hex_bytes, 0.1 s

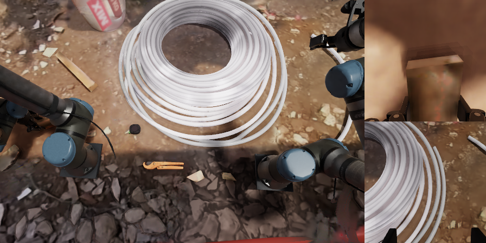R 507 640 512, 6 90 43, 99 -2 -11, 87. L -730 1149 407, 20 98 6, -38 2 92, 56. Camera 1194, 2 94 35, 100 -2 0

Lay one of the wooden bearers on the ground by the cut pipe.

7A16D687978974093C01B70683F6E8800800800D27
